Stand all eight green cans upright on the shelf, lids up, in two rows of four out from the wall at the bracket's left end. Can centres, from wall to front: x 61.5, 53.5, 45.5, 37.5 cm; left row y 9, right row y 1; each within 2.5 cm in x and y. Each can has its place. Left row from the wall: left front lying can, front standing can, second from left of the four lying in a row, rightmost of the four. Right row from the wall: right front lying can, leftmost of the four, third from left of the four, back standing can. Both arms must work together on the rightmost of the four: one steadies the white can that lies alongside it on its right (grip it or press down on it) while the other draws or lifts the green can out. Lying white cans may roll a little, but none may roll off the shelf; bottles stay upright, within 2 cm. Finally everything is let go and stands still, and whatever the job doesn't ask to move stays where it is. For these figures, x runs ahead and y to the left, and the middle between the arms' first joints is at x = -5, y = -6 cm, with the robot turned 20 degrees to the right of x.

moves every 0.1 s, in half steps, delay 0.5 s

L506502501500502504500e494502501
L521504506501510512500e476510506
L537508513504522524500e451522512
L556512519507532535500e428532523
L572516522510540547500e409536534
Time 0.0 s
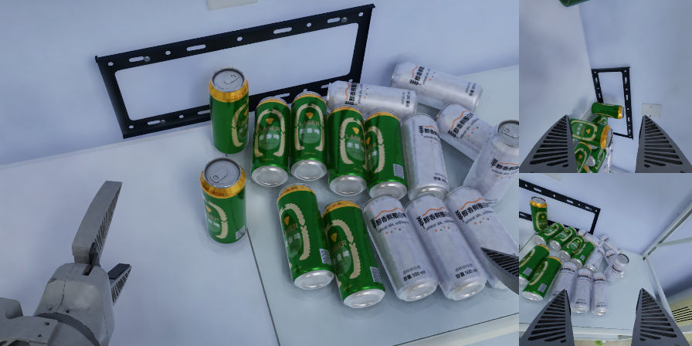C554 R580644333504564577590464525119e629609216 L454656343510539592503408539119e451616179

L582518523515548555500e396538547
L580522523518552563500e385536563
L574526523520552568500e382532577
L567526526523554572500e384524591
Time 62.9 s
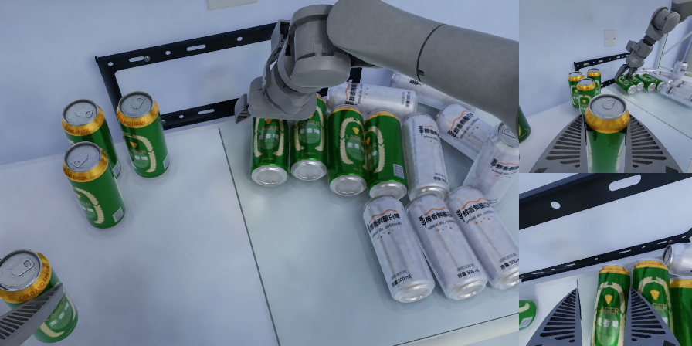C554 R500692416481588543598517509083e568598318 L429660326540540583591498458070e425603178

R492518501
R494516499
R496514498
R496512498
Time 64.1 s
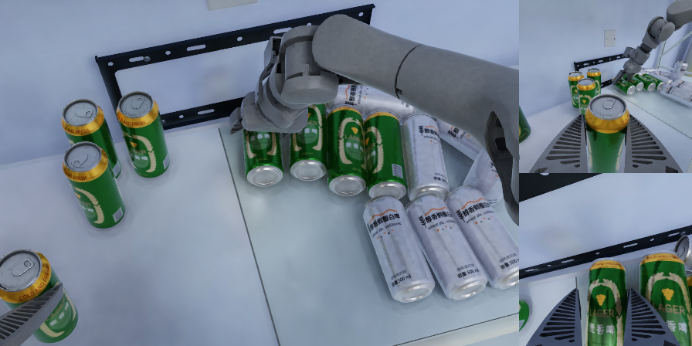C554 R497698416481588543598517509083e563602317 L429660326540540583591498458070e425603178

R500490500500500500484
R500486500500500500492
R499486490496500500492
R496488480494498501492
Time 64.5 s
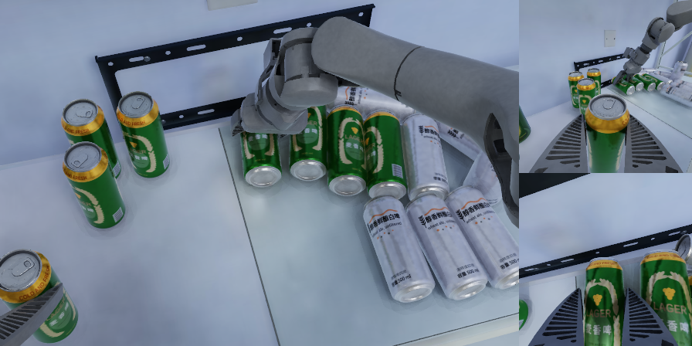C554 R497699416481588543598517509071e563602317 L429660326540540583591498458070e425603178

R496490474492498501490
R496490474492498501490
R498490474490498501490
R496490472490498501490
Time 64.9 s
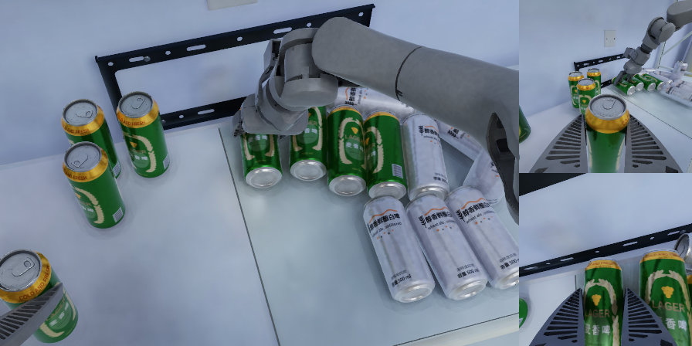C554 R497699414481589542598517509071e564602317 L429660326540540583591498458070e425603178

R497490472492500499490
R496492472492498501490
R494492472492498501490
R496492472490498501490
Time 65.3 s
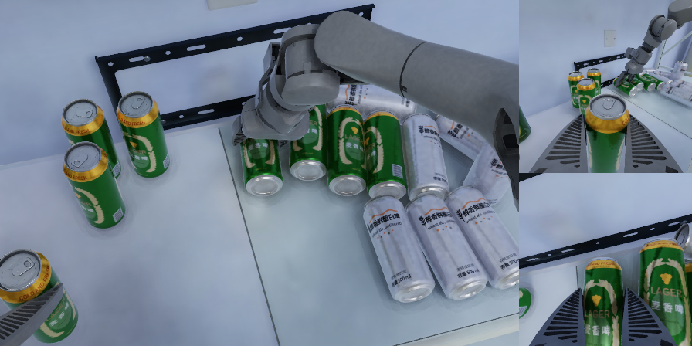C554 R497699409481591536598517509071e565601317 L429660326540540583591498458070e425603178

R495492470490498501490
R496490472492498501490
R495490470492498501490
R495490470490498501490
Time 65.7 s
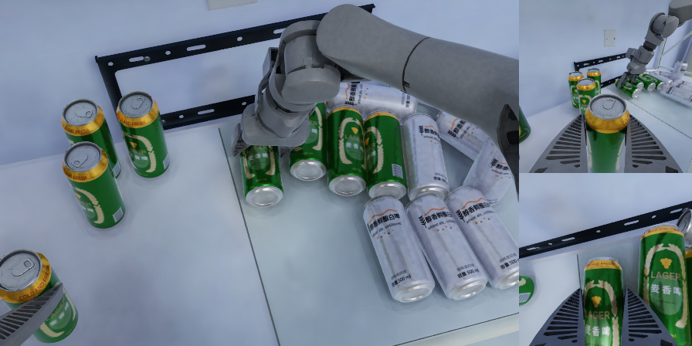C554 R497699403481593531598517509071e565600318 L429660326540540583591498458070e425603178

R496492472490498499490
R496492474492498499490
R494492472492498501490
R493490470492498501490
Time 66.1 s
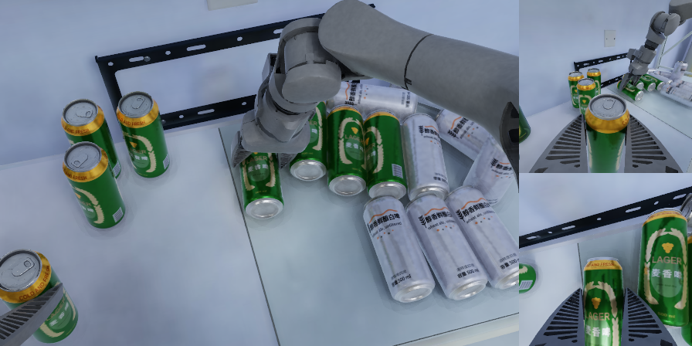C554 R497699397481595524598517509071e565600318 L429660326540540583591498458070e425603178

R495490470492498501490
R495492470490498501490
R497480484494498501490e503478506
R496468496e509470507
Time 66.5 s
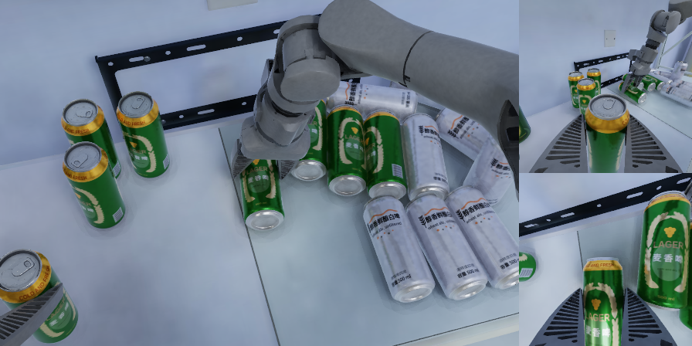C554 R497699391482597518598517509071e565600318 L429660326540540583591498458070e425603178

R495456507514498503490
R495456510526500504490
R505458510532502503490
R507458513533502505490
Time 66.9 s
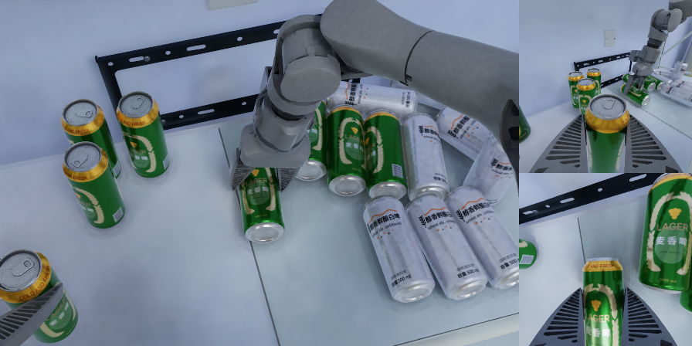C554 R498699385482598512598517508071e567598318 L429660326540540583591498458070e425603178

R505458512531502505490e565462490
R505460510530502503490e551458491
R497448516535500505490
R495448514533502505490
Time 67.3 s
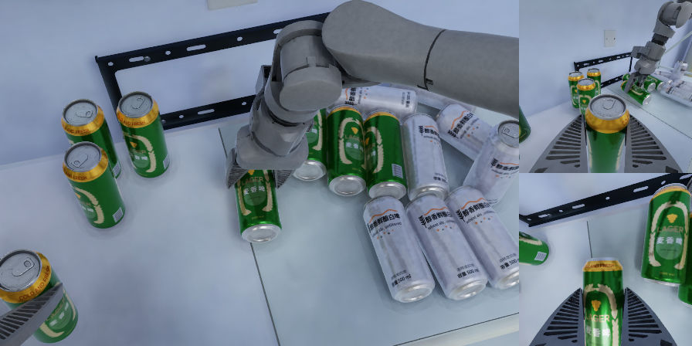C554 R496693385481595525598517512070e578593318 L429660326540540583591498458070e425603178

R501456510530502503490
R499458508530500503490e520478494
R500462504531500505490e514476497
R493448513535500505490
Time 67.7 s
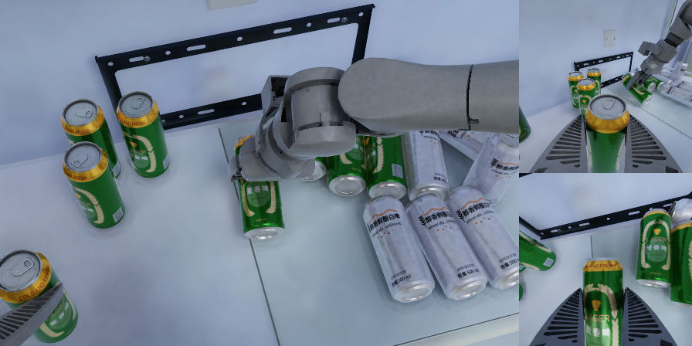C554 R496687386478587545597516516070e590589316 L429660326540540583591498458070e425603178

R491460511520502504490
R494482505506502503490
R496490504
R496492504
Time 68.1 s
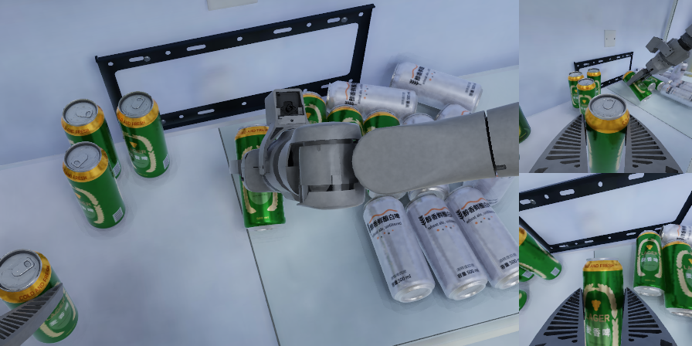C554 R498682386477576561597514519070e595588314 L429660326540540583591498458070e425603178

R498494504
R498492504
R498494504
R498494502
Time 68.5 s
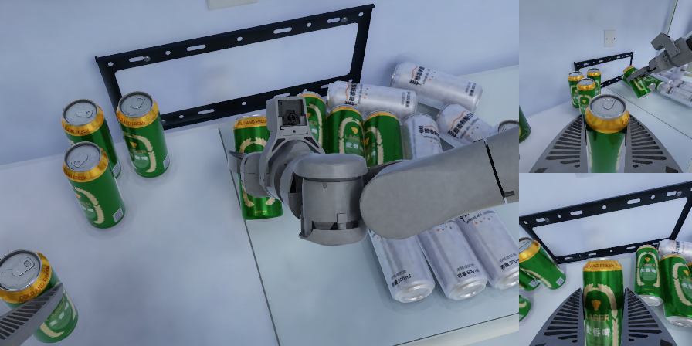C554 R497678387477570568597514519070e595587314 L429660326540540583591498458070e425603178

R498496502
R498496502
R498496502
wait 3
R499498506e500502500
R494496523506500503490e498512498
R488498545515500507490e496528496
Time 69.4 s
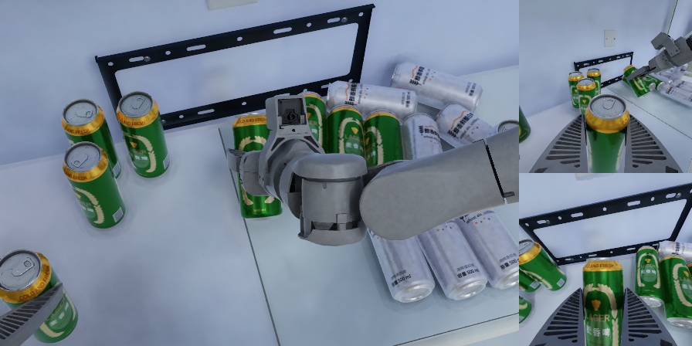C554 R497677387477569568597514519070e595588314 L429660326540540583591498458070e425603178

R481500562521500512490e491544495
R480500568523500514490e489556491
R478498570529500513490e487568487
R476492566533498515490e482576482
R471492553535494515490e482582476
R469492535537490513490e481584470
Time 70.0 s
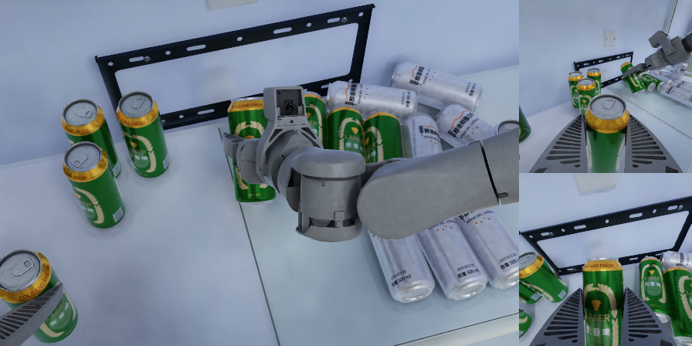C554 R493674397473560575596517521070e594592313 L429660326540540583591498458070e425603178

R465498509537486511490e481586464
R461502485537482509490e478584460
R456508460535480507490e478580456
R452516438533478505490e478576452
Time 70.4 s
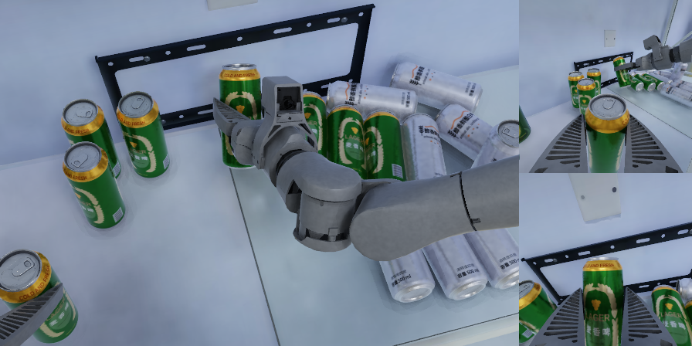C554 R488670411466537586594520528070e592605310 L429660326540540583591498458070e425603178

R449524420528476503490e480570452
R450528410524476502490e482560451
R454530408520476500490e484550455
R462528415514480499490e489540463
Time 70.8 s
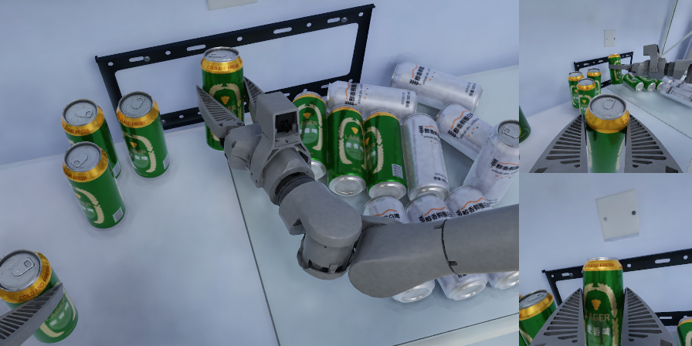C554 R481666411453509588588515545070e588621303 L429660326540540583591498458070e425603178

R472524432510486499490e491528471
R484516457506490499490e494518480
R492510481e497508490
R497504492
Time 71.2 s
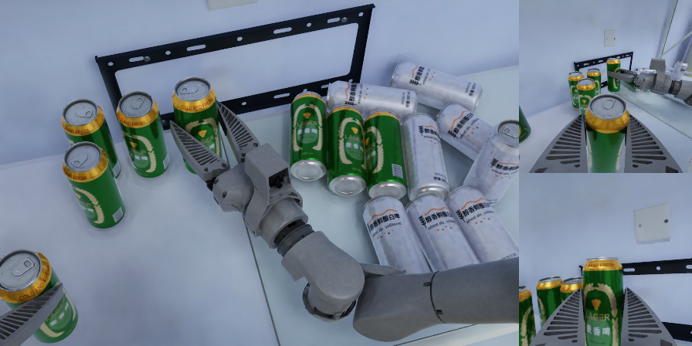C554 R470670394438492578578505562070e584632295 L429660326540540583591498458070e425603178

hold
hold
hold
R490504499
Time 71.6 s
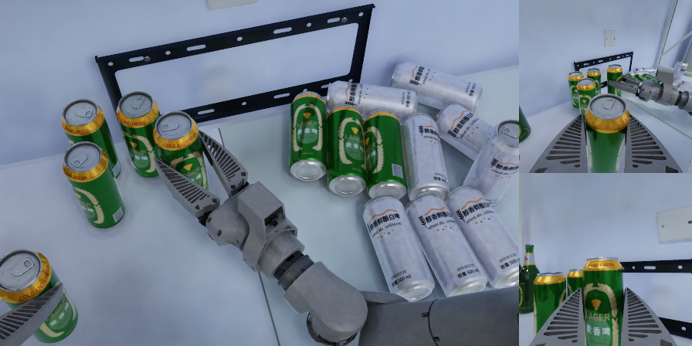C554 R466672385432489573573501568070e583637291 L429660326540540583591498458070e425603178

R480508500
R474510498
R474512498
R474512500
R472512501
R472512501
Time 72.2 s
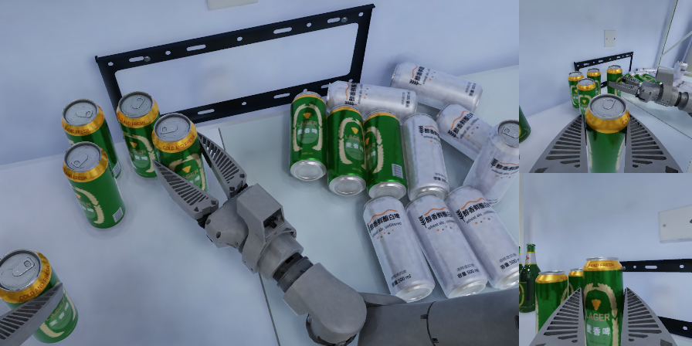C554 R465673385432489573573501568070e581638290 L429660326540540583591498458070e425603178

R472512499
R474514500
R474516500
R484516499
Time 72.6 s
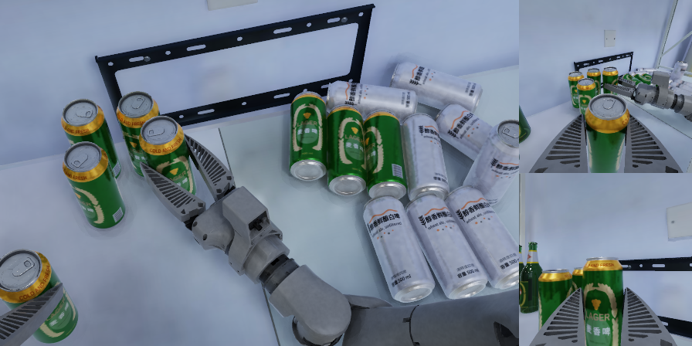C554 R460674385432488573573501568070e576640289 L429660326540540583591498458070e425603178

R492516499
R498516500
R500514500
R500508500498502502514
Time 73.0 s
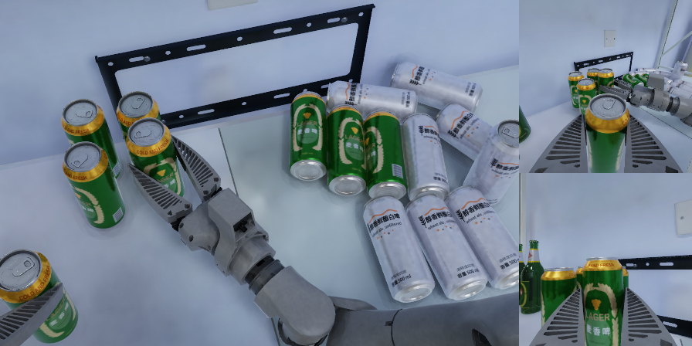C554 R455676386432488573573501568070e571642287 L429660326540540583591498458070e425603178

R500504500498502502511
R498502500498500502508
R500506502
R502506502
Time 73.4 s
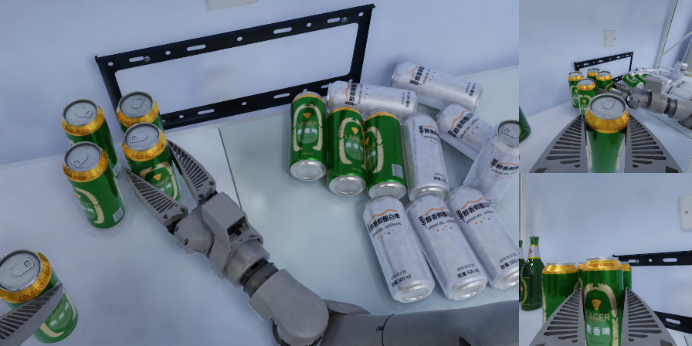C554 R454679385432489573573501568070e568643285 L429660326540540583591498458070e425603178

R502508500
R507500491498500498500
R515494485498500496500
R516486482
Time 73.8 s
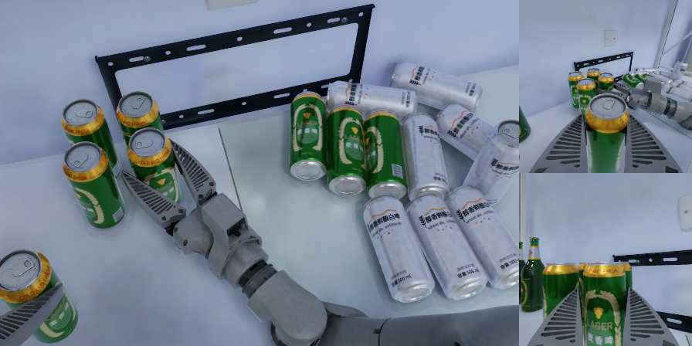C554 R454678385432488573573502568079e567644285 L429660326540540583591498458070e425603178

R519484486498500496500
R519486484497500494500
R518486482499498494500
R519486484499498494500
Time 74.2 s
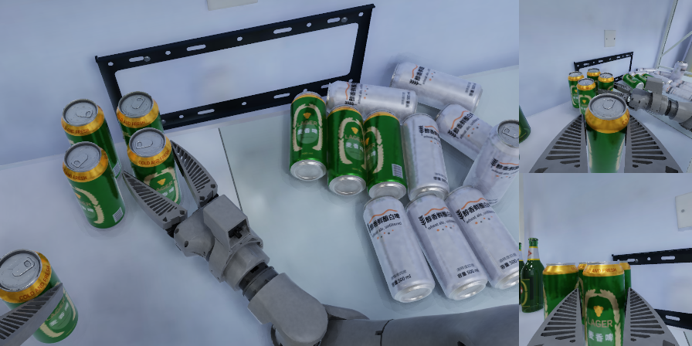C554 R455678383433489573574503568079e570642286 L429660326540540583591498458070e425603178

R519486484
R511478491500498496505
R506474497500500498505
R504470500
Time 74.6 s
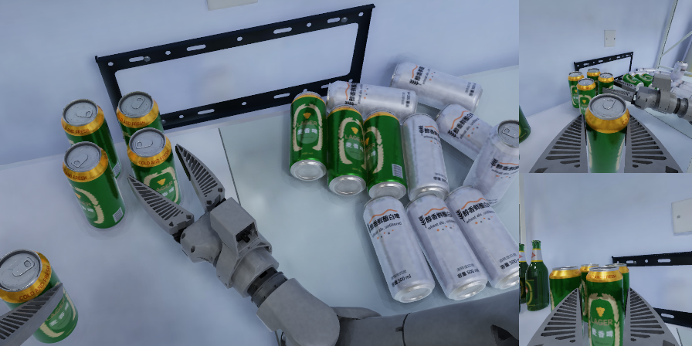C554 R459675380433492574574503567079e579638290 L429660326540540583591498458070e425603178

R502472498
R502472498
R502472498
R502472498
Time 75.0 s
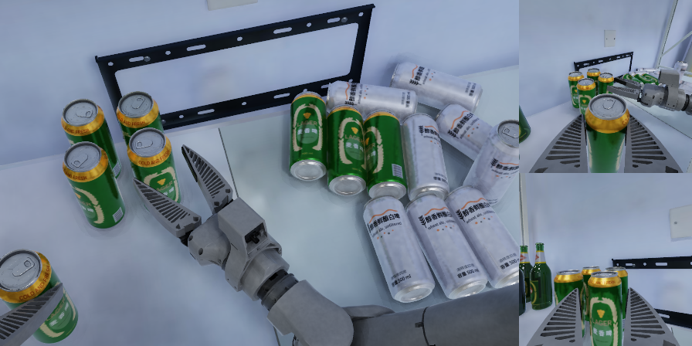C554 R461671378433494574574503567083e585634293 L429660326540540583591498458070e425603178

R502472498e522488502
R502470498e522490498
R504472498
R502474496
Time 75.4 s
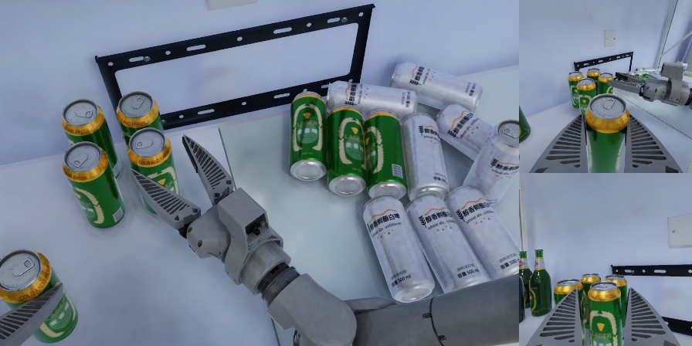C554 R461665377433493574574504567083e588630295 L429660326540540583591498458070e425603178

R502466502
R502466502
R502468502e520490498
R502470502e520492494
